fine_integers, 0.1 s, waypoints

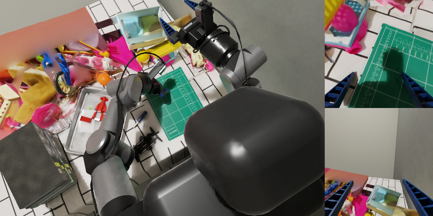R 502 -176 409, 97 21 -9, 21 -98 0, 101. L 457 -88 19, 14 -58 -80, -95 -31 6, 98. Camera 97 95 1004, 24 -13 -96, -49 -87 0
50188,-17627,40895,-22064,-2250,-20171,10100,45674,-8762,1917,21583,-15233,6612,9778

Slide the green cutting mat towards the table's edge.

50182,-17620,40942,-22098,-2282,-20196,10100,45795,-8851,2117,21572,-15252,6672,9781
